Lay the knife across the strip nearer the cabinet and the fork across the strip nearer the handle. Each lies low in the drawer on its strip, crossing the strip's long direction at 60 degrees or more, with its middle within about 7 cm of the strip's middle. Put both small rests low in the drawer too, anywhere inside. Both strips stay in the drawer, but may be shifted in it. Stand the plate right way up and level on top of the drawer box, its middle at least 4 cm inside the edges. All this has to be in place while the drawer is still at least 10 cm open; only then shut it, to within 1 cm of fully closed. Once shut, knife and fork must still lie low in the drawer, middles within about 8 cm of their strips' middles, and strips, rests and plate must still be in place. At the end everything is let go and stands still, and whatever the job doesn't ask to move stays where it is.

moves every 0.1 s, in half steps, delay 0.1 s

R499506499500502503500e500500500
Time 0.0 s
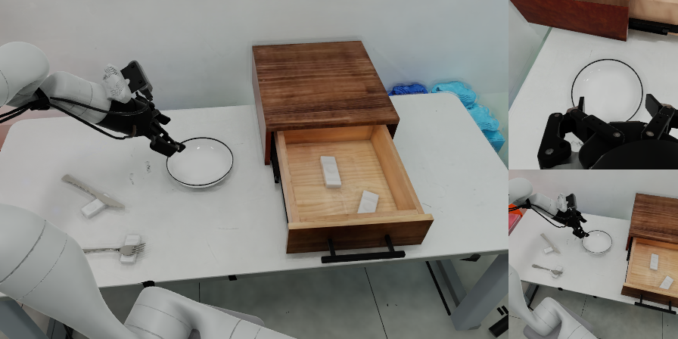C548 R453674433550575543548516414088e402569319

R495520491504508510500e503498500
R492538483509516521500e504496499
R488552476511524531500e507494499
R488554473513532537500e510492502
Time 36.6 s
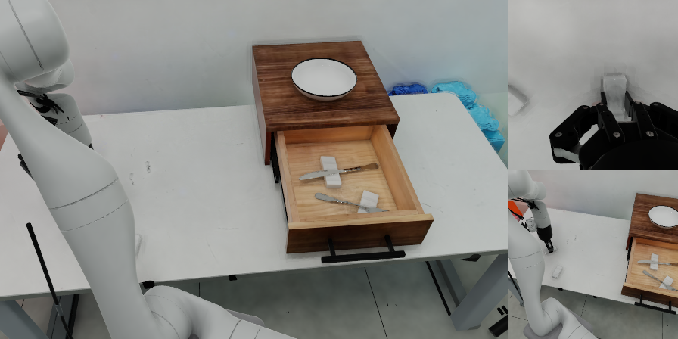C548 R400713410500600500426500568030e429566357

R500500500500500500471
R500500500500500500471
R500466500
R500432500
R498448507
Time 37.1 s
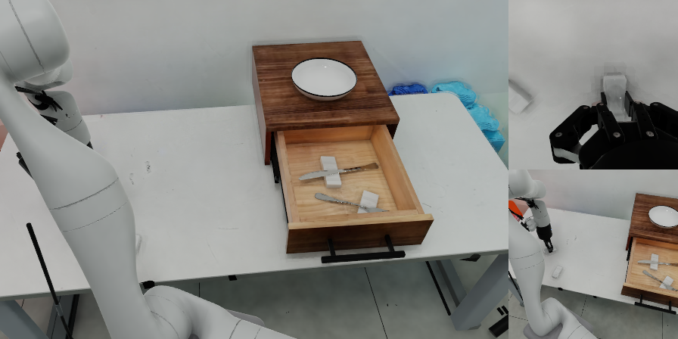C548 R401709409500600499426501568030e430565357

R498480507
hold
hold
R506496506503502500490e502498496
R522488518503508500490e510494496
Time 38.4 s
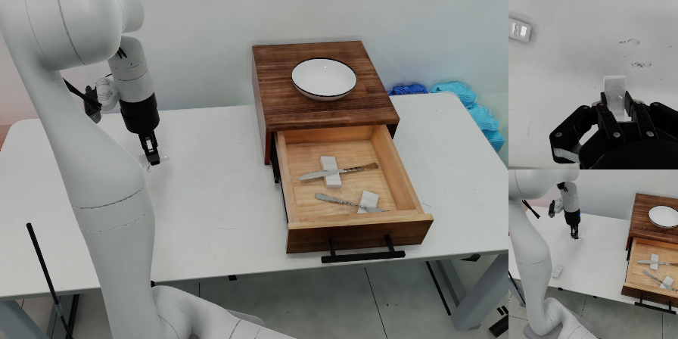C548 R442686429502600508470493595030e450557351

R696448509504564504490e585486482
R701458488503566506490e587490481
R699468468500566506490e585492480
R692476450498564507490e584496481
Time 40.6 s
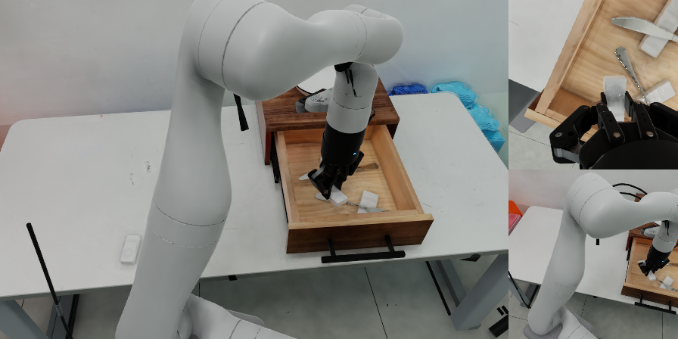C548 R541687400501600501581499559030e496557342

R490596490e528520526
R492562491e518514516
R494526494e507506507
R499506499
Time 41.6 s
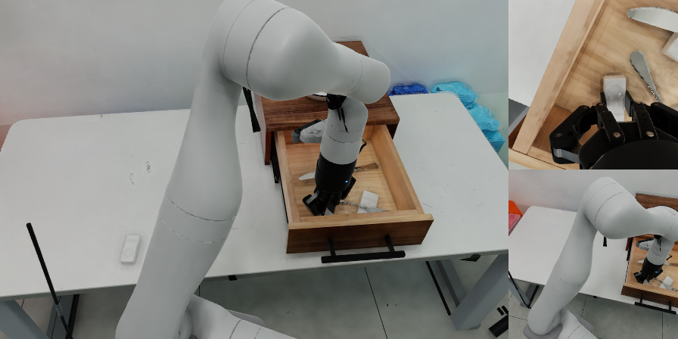C548 R540703399500600500581500559037e501561347

hold
hold
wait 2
R500466500
R500432500
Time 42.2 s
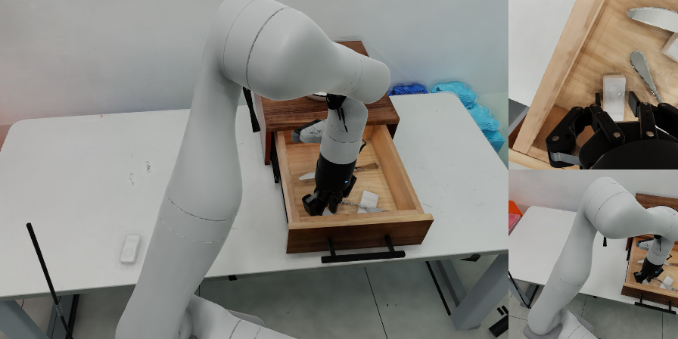C548 R539702399500600499581501559045e500560346

R487404501501516499500
R473394498501530499500
R452396493501532499500
R441404490503534497500
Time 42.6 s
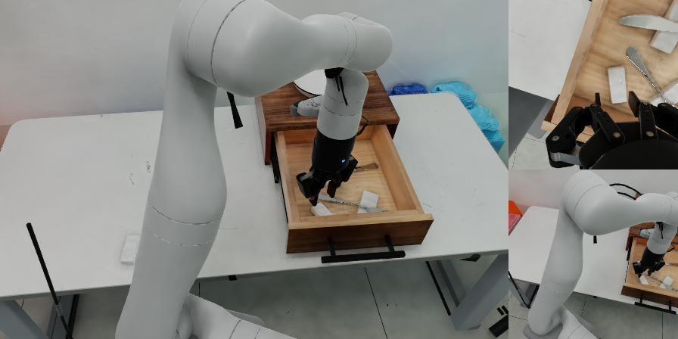C548 R534684398499600499589501546045e492556342

R462444492500518497500
R492480497
hold
hold
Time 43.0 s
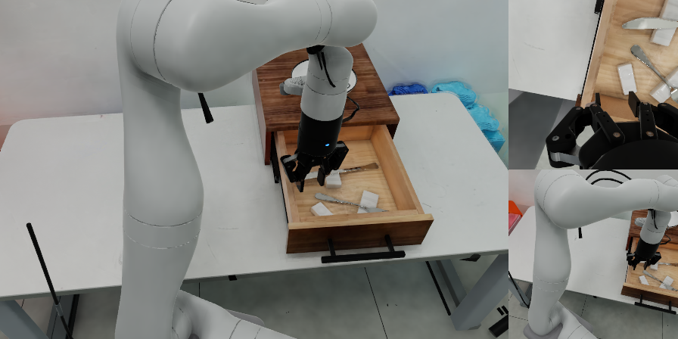C548 R528674397500600500593500536045e481552338

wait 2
R487498504503500500500e492498494
R449490518506500503500e472492485
R397480534508502503500e443488477
R349476541510502504500e413484467
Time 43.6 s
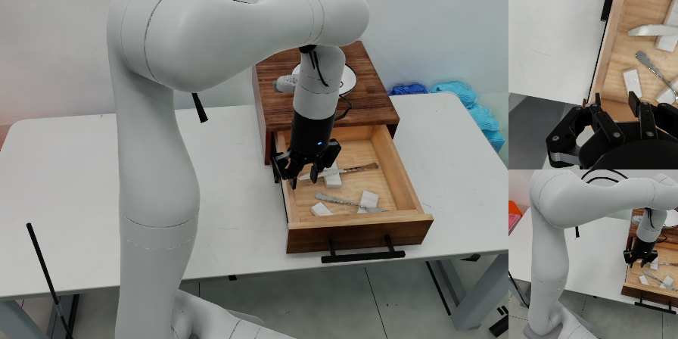C548 R521673399499600502594501535045e477551336

R312476532511500506500e391486455
R290486514508502506500e373492444
R282500492504506504500e360500440
R286522466501508501500e350512435
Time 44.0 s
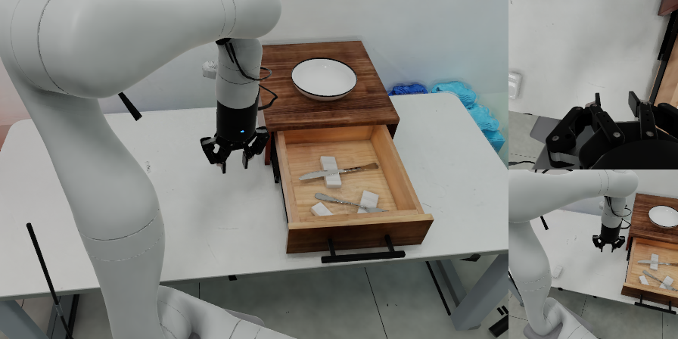C548 R481671405493599509595504532045e456550328

R305544443497512500500e348526432
R332562425494518497500e355538437
R366578417492522494500e363548443
R402584414489522491500e375554450
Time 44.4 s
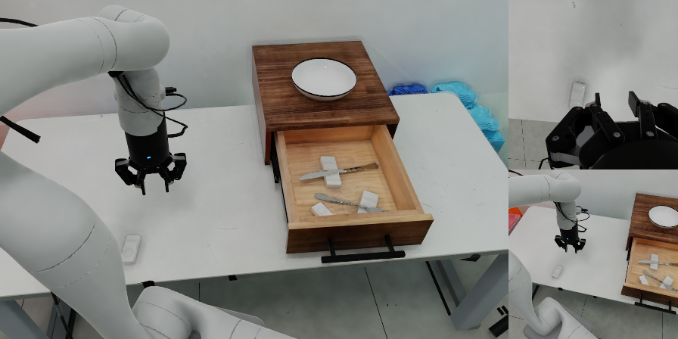C548 R442681393492599507598506519045e427555316

R436582421490524490500e394556460
R461574432493522490500e413550467
R479556449495518491500e438540476
R491534470497512494500e462526486
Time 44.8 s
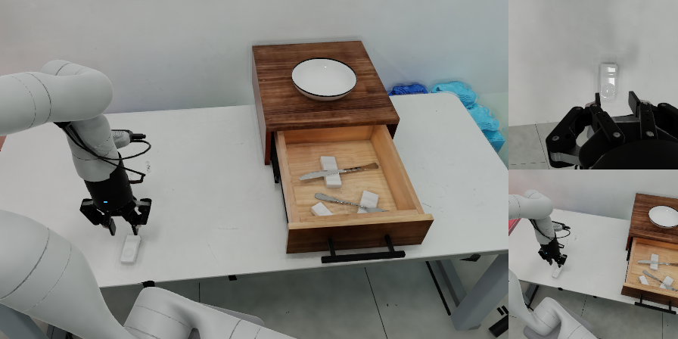C548 R428696378498600501600502502045e408564309

R499514490e483512494
R503502497
hold
hold
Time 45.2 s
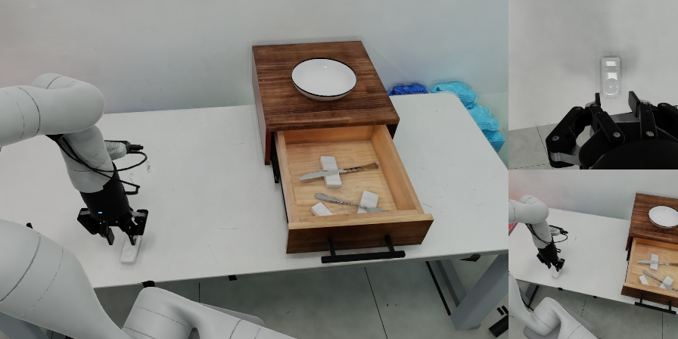C548 R428699376500600500600500499045e404567308

hold
R500510503e503498509
R500530511e508494528
R498552516e513492551
R498564513e517492564
R500562506e515494563
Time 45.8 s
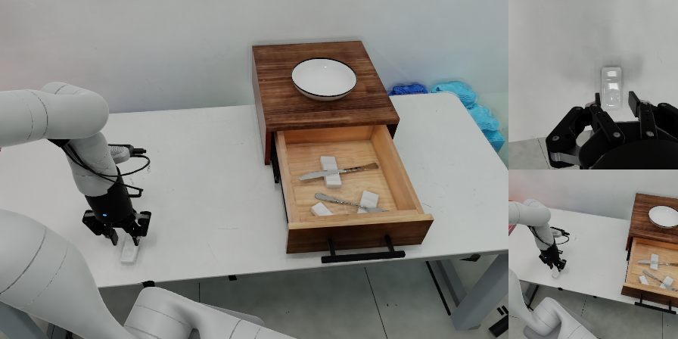C548 R428706379500600501600500498045e405566313

R500542500e510498546
R499520496e504500521
R499506499
hold
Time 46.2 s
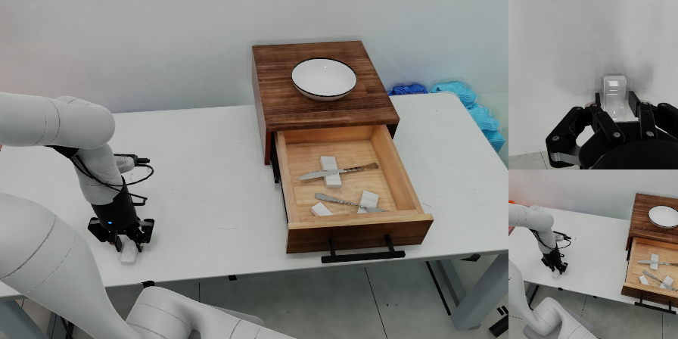C548 R428713380500600500600500499045e407565321

hold
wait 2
R500500500500502500460
R500500500500502500460
R500500500500500500468
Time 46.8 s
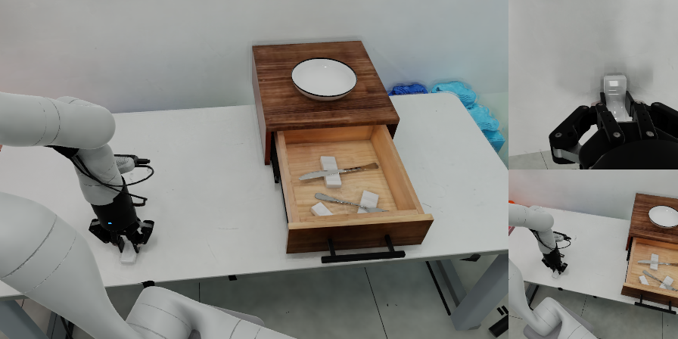C548 R428713380500600500600500498031e407565321

R500500500500500500471
R500500500500500500471
R500500500500500500471
R500466500
R500432500
R498448507
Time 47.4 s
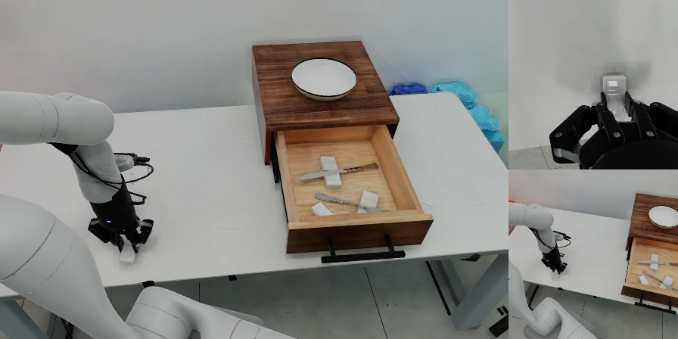C548 R428709379501600499600499498030e407565319

R498482507
hold
hold
R498496504e503498503
R494488514500500503490e511494506
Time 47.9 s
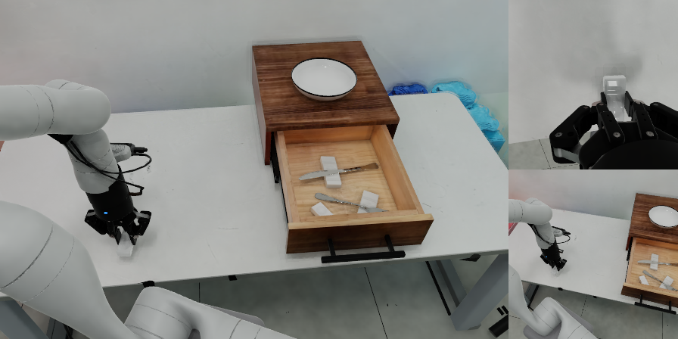C548 R428705380500600500600500498030e409564315

R488478528501500507490e524486513
R486466541503500509490e536480518
R487454553504500510490e547474524
R490442568504502513490e560472531
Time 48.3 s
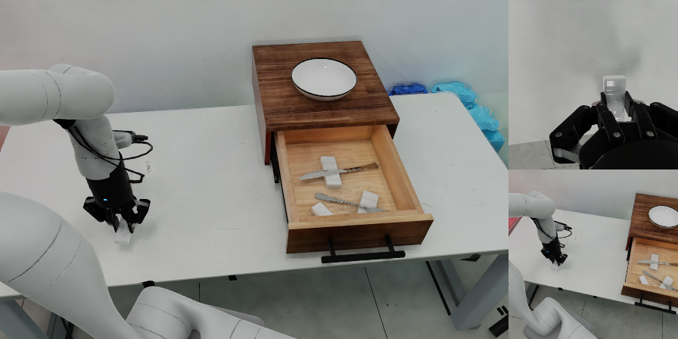C548 R426699386496600501600504498030e414561318

R498434576504504513490e571470540
R510428587505506514490e581470545
R526424594505508514490e589472550
R548422600505510514490e599476558
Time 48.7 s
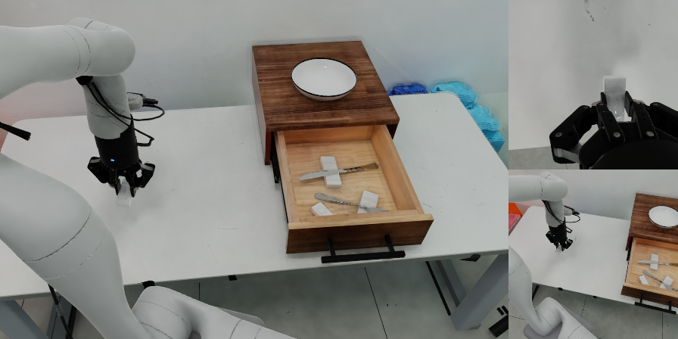C548 R427685402488599505599512495030e428556325

R571426604504514513490e606482562
R595432603503518511490e611490565
R619440599504522510490e614496565
R645452594501526507490e617504565
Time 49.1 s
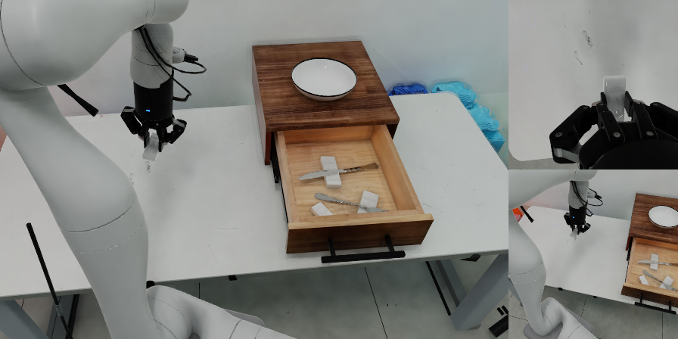C548 R444669423481598510597520484030e449553337

R666466582498528504490e620514565
R684482568497530503490e620522565
R697496550496534501490e617530560
R706510534493536498490e613538555
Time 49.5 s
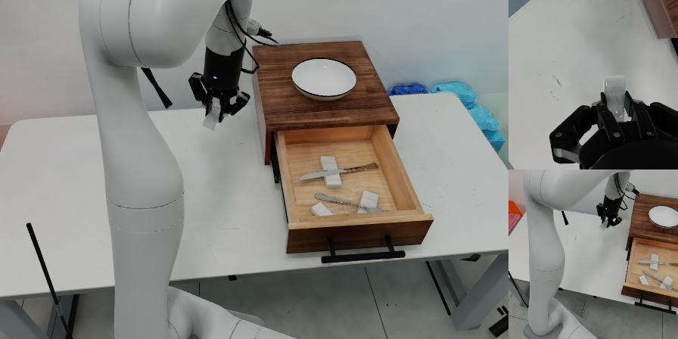C548 R480662439483597514591521464030e472555350

R709524514492536497490e609544551
R704532497490536496490e604548545
R696538480489534494490e595550539
R681540466487532493490e587550533
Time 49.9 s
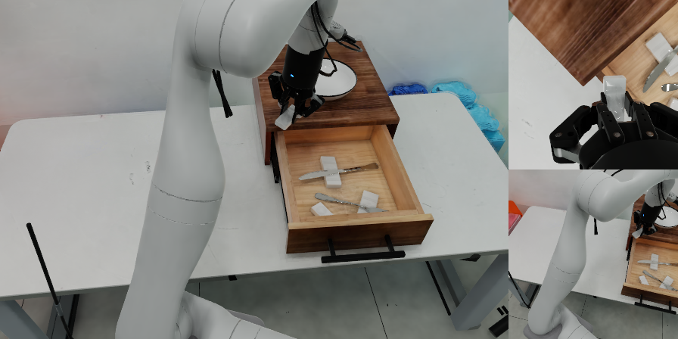C548 R522665440490599512579515441030e493564359

R665540456487530493490e579550527
R643538453487526493490e567546522
R620534452489524494490e556542518
R593528459490520496490e543534514
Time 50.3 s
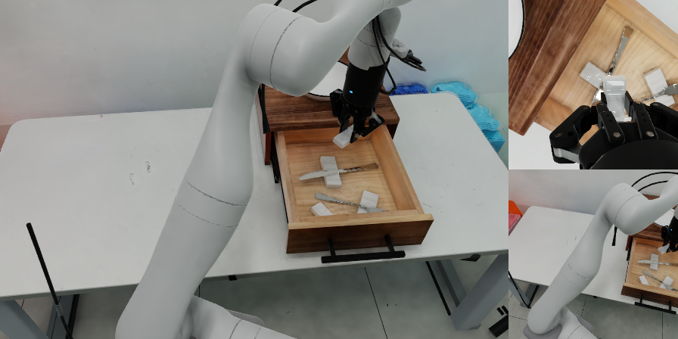C548 R555672431497600504566505425030e508572364

R569520468493514496490e532526511
R539514483496506498490e518516505
R513506493e508506503
hold
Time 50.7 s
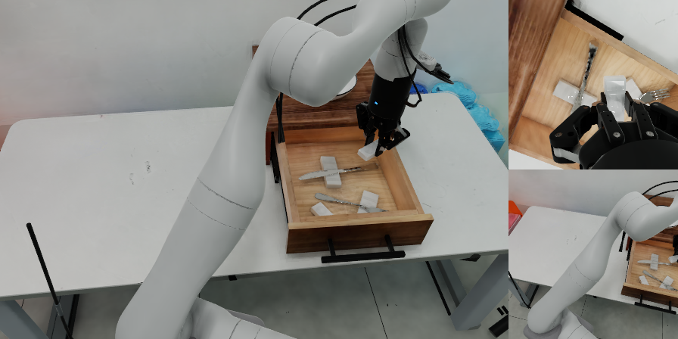C548 R567675426500600500559500419030e514577366

hold
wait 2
R501514501e499500501
R504544502e503504503
R503582500e508508503
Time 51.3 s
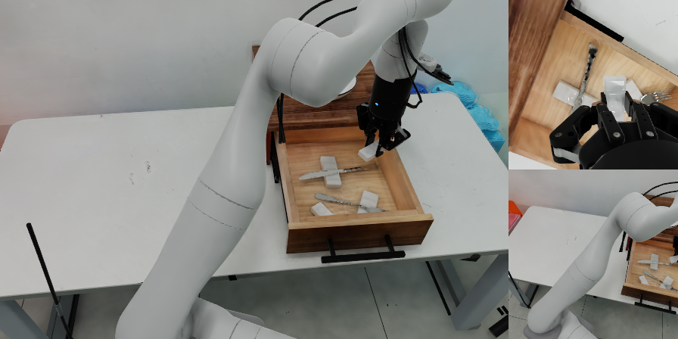C548 R567677426500600500559500419030e514578366

R500608497e513512505
R494612494e515514505
R492596491e513512505
R490562493e507506502
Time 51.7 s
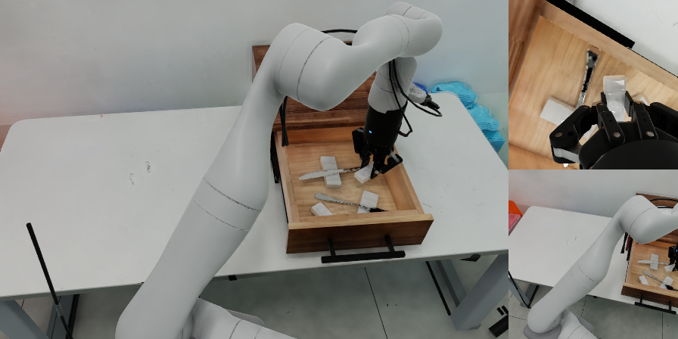C548 R568698426500600500559500419030e517580367

R493526496e503502500
R497504500
hold
hold
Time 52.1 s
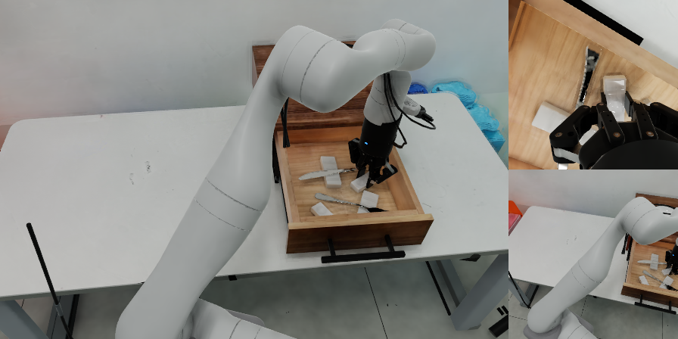C548 R567703426500600500559500419030e518581368

hold
hold
R500500500500502500514
R500500500500502500513
R500500500500500500510
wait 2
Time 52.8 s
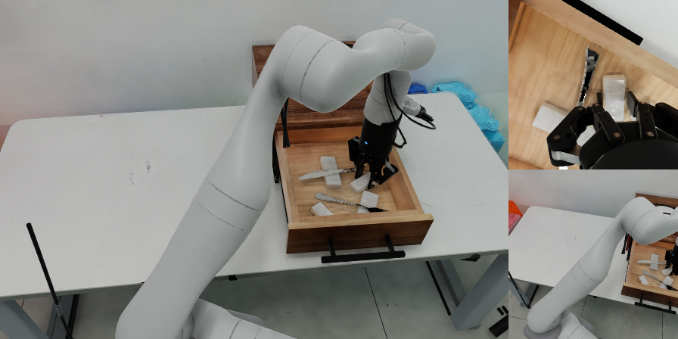C548 R567703426500600500559500419041e518581368

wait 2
R500466500
R500432500
R500404483501484499500e467464482
R498396463501470499500e464454468
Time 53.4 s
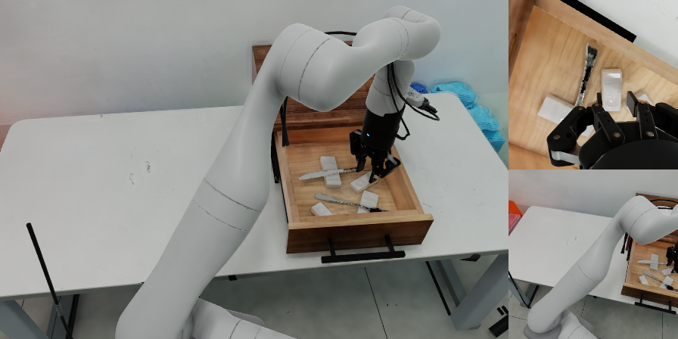C548 R566695425499600499561500420041e516579366

R496398438500466497500
R493406429503466497500
R488420418503468500500
R488428409501468501500
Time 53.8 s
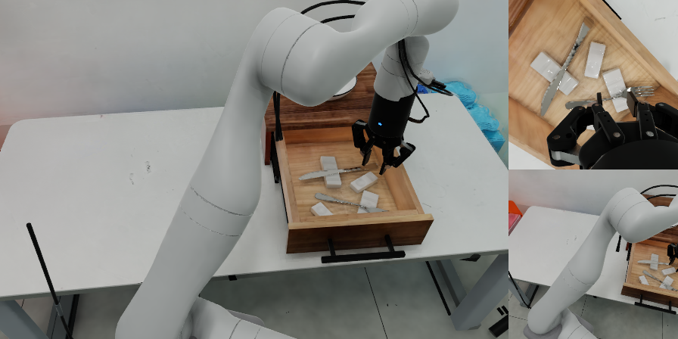C548 R565676412500600499579499439041e511569354

R487430408501468501500
R488430409503468500500
R493456449503482500500
R498484486e490492487
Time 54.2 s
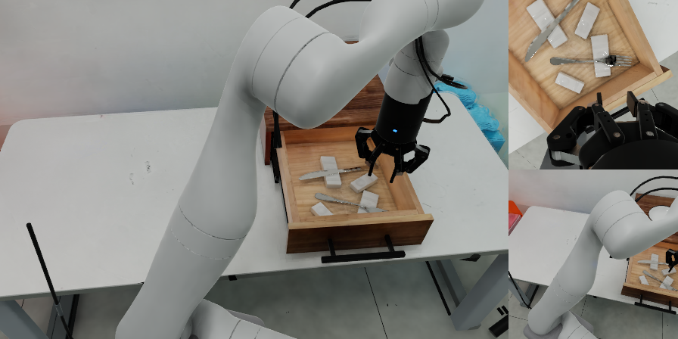C548 R563663394500600500591500458041e509561337

Re493498507
hold
hold
hold
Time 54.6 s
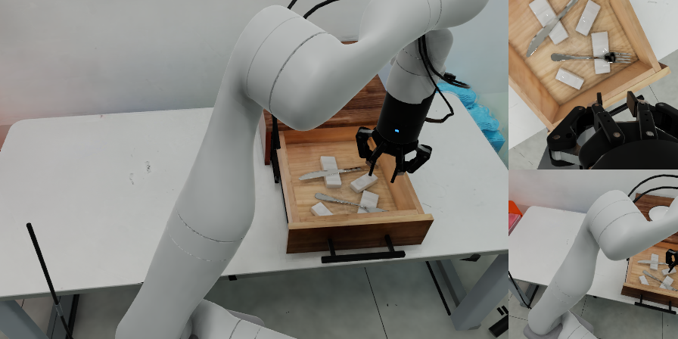C548 R563662393500600500591500459041e508560335

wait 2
R500502494e499500499
R506512480499496499500e502498487
R512526461499492499500e506496472
R513538444497488500500e512496458
R513548430497486500500e516496447
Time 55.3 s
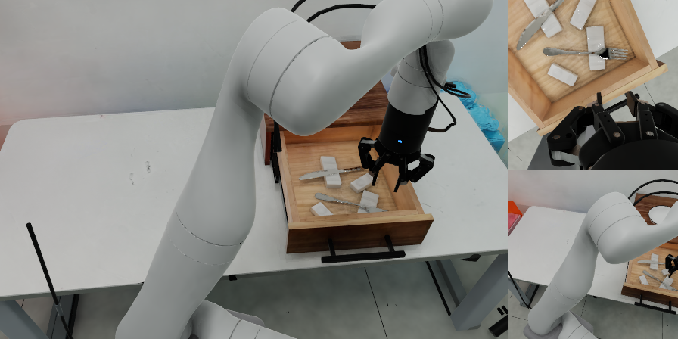C548 R565666388501600499593499463041e509559332

R508558424499482499500e516496435
R501564419500478500500e517498428
R491568423500474503500e519502427
R483570427500472503500e520506428
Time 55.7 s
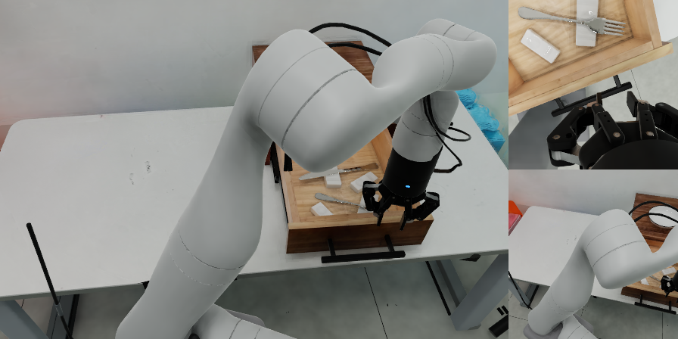C548 R567679372502600497598497478041e512559320

R475570436500472503500e519508430
R467566445503472503500e516508433
R464558457504472504500e513508441
R465548467503478503500e511508451
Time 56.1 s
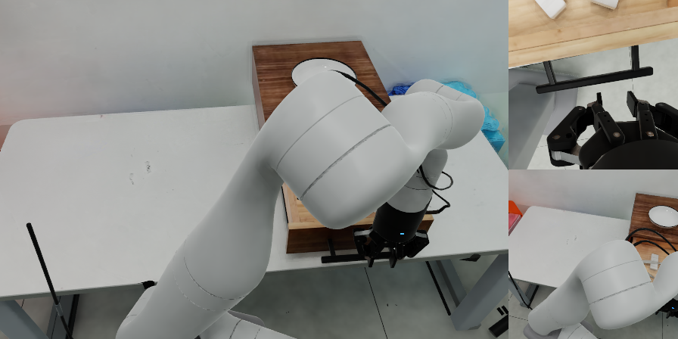C548 R562693360501600498600499499041e515560307

R472536477504484502500e508508462
R481520488504488502500e503504475
R493506496e503502489
hold
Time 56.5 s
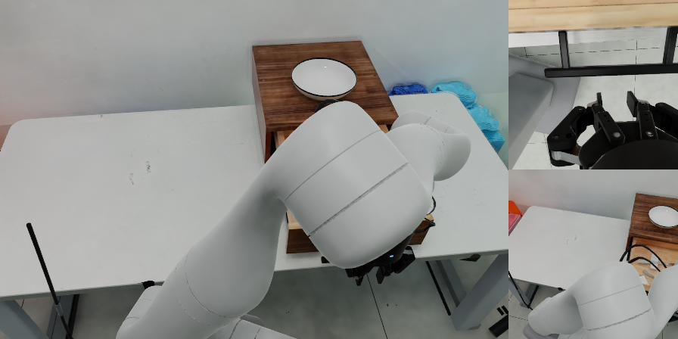C548 R557699355500600500599500510041e517561300

hold
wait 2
R498500530
R493500559
R494500572e485488594
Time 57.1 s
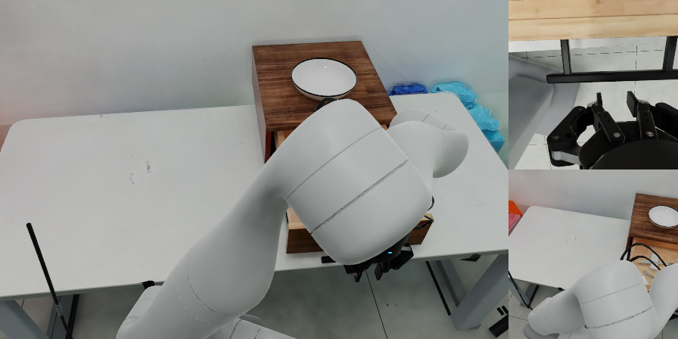C548 R557699359500600501599500510041e517561303

R497502544e475486579
R500502547
R497500558
R494500575
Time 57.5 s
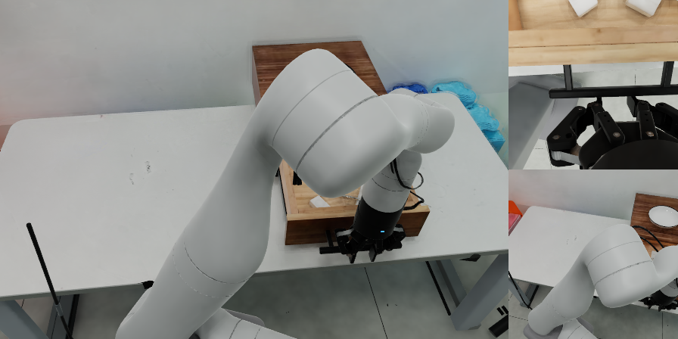C548 R555699370500600500599500510041e514560317

R497500552e484500562
R497500549e480500566
R497500561
R495502576
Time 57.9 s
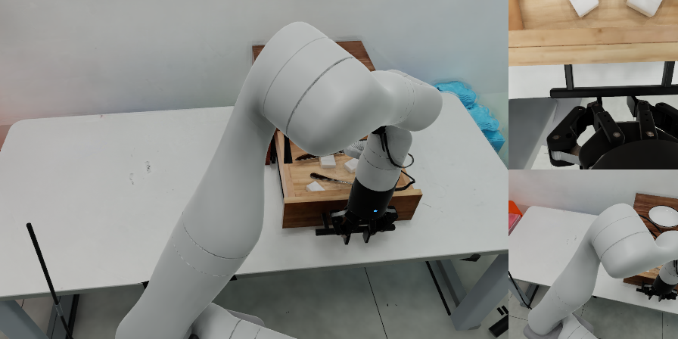C548 R554699381500600500599500510041e512560329

R497500552
R497500549
R496500562e490514562
R494502580e487518573
